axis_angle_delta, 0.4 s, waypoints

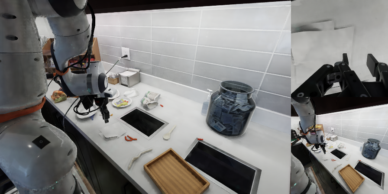R 326 314 53, 1 0 -100, 22 98 0, 38. Camera 35 -351 579, 59 64 -49, 72 -69 -2

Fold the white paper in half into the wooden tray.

position: -0.2 -0.1 -4.4; rotation: 0.27 -0.08 -0.96 1.1; gripper: 3.7
